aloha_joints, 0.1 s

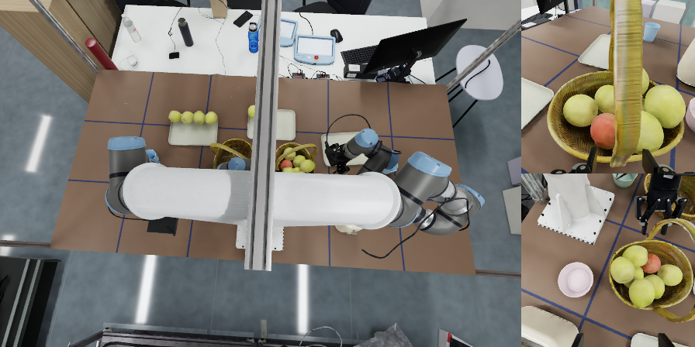R joints 45 -95 146 -93 129 -50, 276 -337 311, -5 22 -97, 93 36 3, 87. L joints -14 -123 -96 -141 -88 -20, 312 -72 130, 23 -67 -71, -92 -39 7, 60. Camera -171 -12 1587, 29 2 -96, 5 -100 0
[-0.240, -2.153, -1.669, -2.460, -1.544, -0.348, 0.68, 0.786, -1.656, 2.541, -1.631, 2.246, -0.880, 0.99]

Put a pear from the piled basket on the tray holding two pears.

[-0.241, -2.158, -1.654, -2.473, -1.540, -0.345, 0.23, 0.786, -1.656, 2.541, -1.631, 2.246, -0.880, 1.00]
